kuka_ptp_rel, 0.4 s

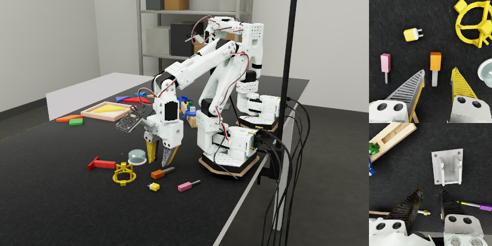R joints 34 -2 0 91 -45, 157 -238 113, 2 0 -100, 11 -99 0, 15. L joints -55 -27 57 60 -63, 94 208 36, 1 1 -100, 95 -30 1, 28. Camera -224 738 340, 42 -84 -35, -89 -45 0

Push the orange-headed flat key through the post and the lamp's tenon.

R: GRIP(14.2)
L: PTP_REL {A1 -0.68, A2 8.51, A3 1.93, A4 -9.73, A5 -0.33}
L: GRIP(26.7)
